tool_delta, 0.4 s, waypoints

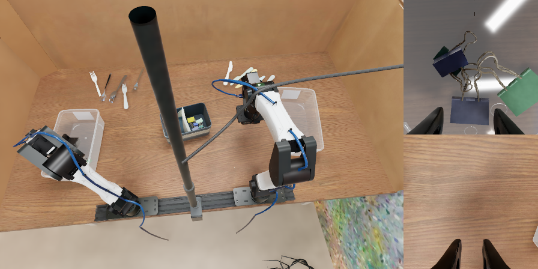R 164 801 474, -1 99 16, 100 0 10, 19. L -567 939 344, -1 100 1, 100 1 1, 42. Camera 965, -2 89 46, 100 2 0

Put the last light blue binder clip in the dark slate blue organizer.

R500500500500500500501 L497503514497498499488
